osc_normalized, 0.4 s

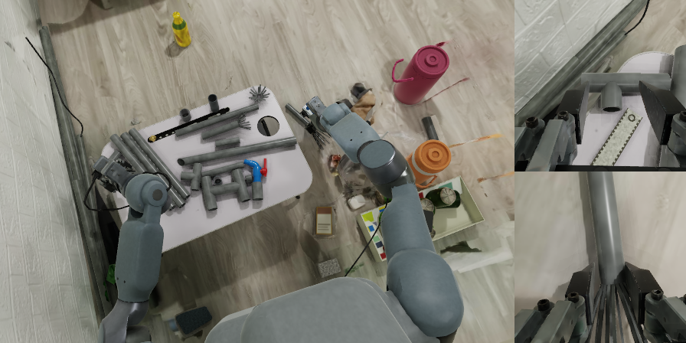R 634 -337 17, 35 4 -93, 38 -92 10, 26. L 576 368 313, 57 48 -66, 64 -77 0, 43. Camera 125 40 1393, 27 -9 -96, -31 -95 0

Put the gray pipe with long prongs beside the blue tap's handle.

[0.073, 0.024, 0.007, 0.019, -0.071, 0.003, 0.25, 0.000, 0.000, 0.000, 0.000, 0.000, 0.000, 0.14]
